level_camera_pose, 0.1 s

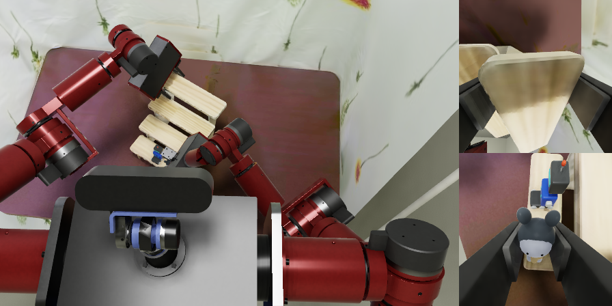R -161 1131 462, -43 86 25, 50 0 87, 24. L -164 1055 681, 30 94 15, 51 -29 81, 64. Camera 1229, 0 92 40, 100 0 0
R460783365457586525550500587024 L459764420530594515551471581064

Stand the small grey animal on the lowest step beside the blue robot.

R459785366457587525550500587022 L459764420530594515551471581057
